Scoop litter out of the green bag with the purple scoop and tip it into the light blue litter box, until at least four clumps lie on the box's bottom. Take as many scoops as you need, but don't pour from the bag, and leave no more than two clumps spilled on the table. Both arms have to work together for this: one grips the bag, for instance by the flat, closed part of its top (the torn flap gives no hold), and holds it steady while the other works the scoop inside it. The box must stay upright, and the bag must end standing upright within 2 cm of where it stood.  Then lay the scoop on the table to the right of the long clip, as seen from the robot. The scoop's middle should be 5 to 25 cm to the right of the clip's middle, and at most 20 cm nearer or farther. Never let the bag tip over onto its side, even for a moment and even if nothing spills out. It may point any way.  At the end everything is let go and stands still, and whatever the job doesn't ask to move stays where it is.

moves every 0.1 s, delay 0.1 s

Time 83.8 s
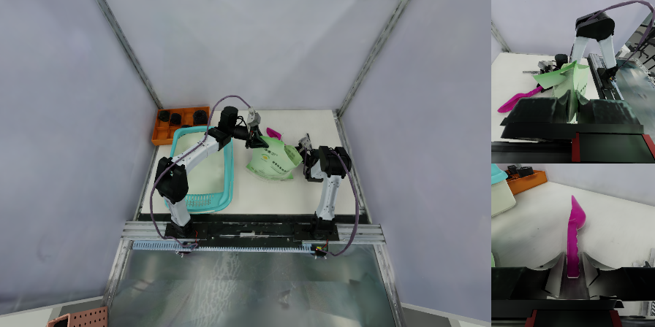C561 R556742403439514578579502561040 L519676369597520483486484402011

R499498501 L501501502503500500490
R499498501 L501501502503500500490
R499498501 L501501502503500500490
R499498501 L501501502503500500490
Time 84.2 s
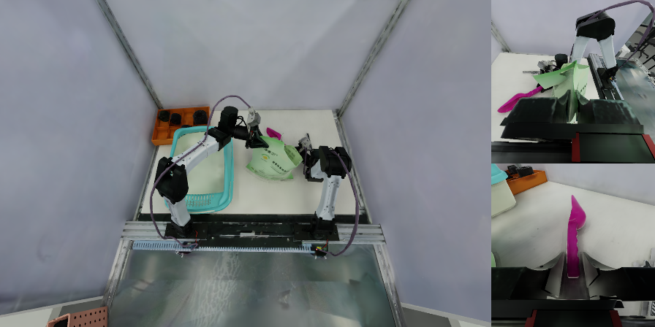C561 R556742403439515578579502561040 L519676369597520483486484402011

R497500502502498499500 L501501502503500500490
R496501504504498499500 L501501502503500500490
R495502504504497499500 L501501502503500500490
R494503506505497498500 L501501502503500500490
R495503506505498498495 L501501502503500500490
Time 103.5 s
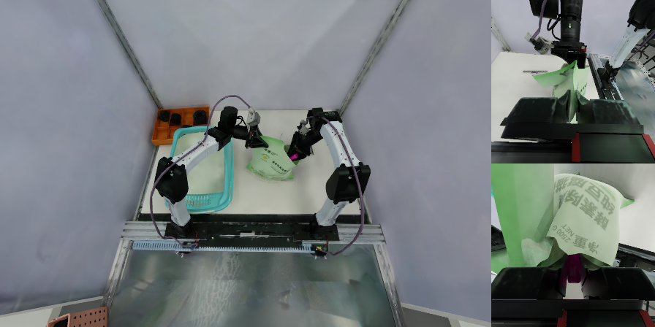C561 R542688357444582493582554482020 L519676369597520484487484402011

R503503505504496498490 L502500500504501499490
R502503507495510501490 L502500500504500499490
R502503508483528505490 L502500500504500499490
R502504509474543509490 L501500500504500499490
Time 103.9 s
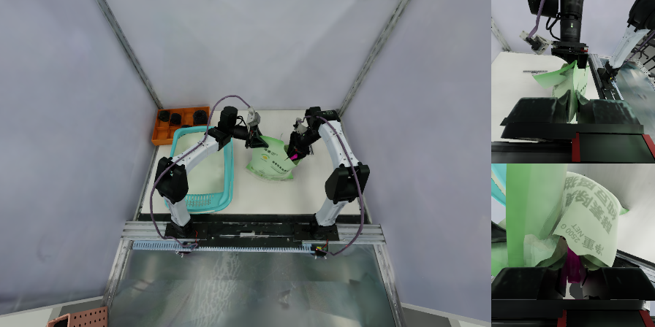C561 R542688357444583494583555488020 L519676369597520484487484402011

R501504508471548510490 L502500500504501499490
R499502508472546509490 L502500500504501499490
R497500507483531504490 L502500500504501499490
R498501506490518501490 L502500500504500499490
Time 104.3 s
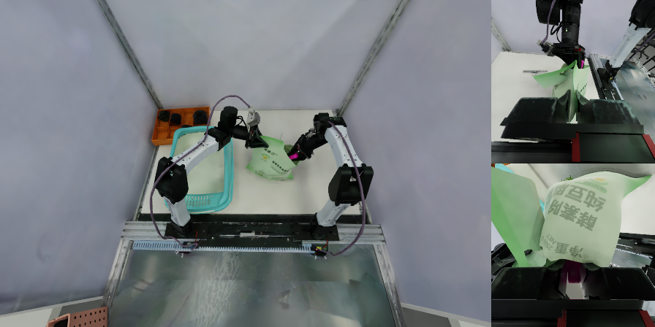C561 R542689359433574498561553441020 L519676369597520484487484402011

R498501505502499497490 L502500500504501499490
R499502504511485495490 L502500500504501499490
R499502503524468491490 L502500500504501499490
R497502502534453488490 L502500500504501499490
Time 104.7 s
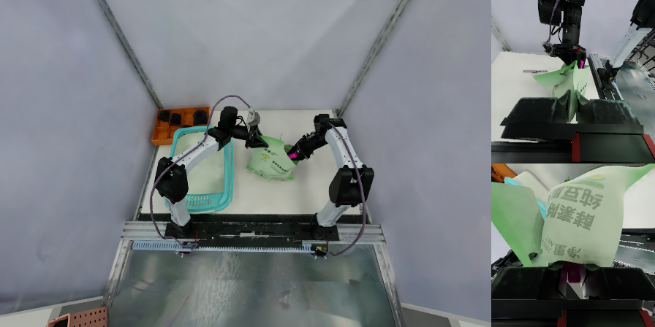C561 R541689360433574499558552437020 L519676369597520484487483402011

R497502500537448487490 L502500499504501499490
R499501497536450487490 L502500499504501499490
R503501497525464490490 L502500499504501499490
R505501496516478493490 L502500499504501499490
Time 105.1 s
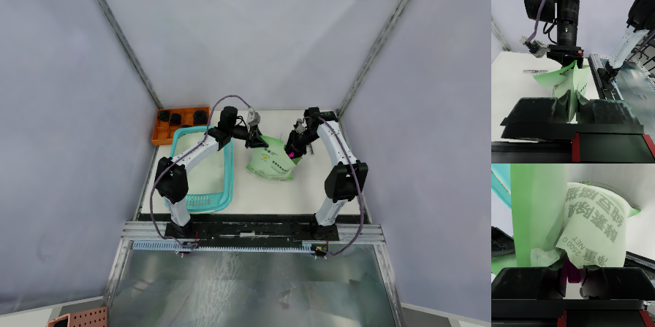C561 R538690360441580495580558485020 L519676369597520484487483402011

R507501498500499497490 L502500499504501499490
R507501500489515501490 L502500499504501499490
R507500500488516500490 L502500499504501499490
R506501499491512500490 L502500499504501499490
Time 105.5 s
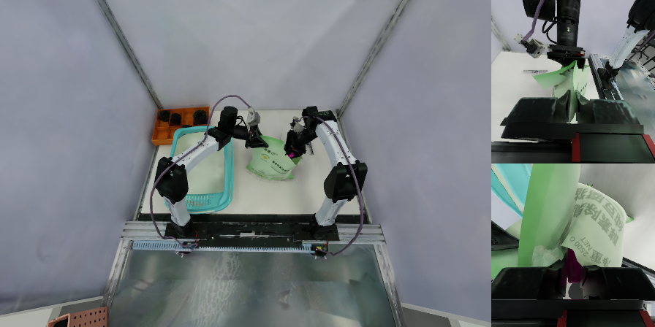C561 R538690360441581496581558490020 L519676369597520484487483402011

R505500498495506498490 L502500499504501499490
R504500498498503498490 L502500499504501499490
R504501498 L502500499504501499490
R504501498 L502500499504501499490
